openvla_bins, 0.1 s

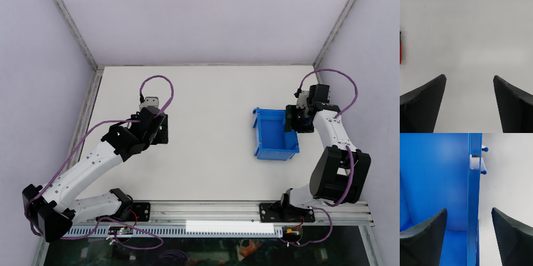R 373 -16 971, -4 4 100, 100 6 4, 54. L -160 -1 876, 3 -31 95, 100 3 -2, 57. Camera 939, -1 -49 -87

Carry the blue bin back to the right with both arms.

128 125 123 128 128 128 169 128 128 128 128 128 128 169
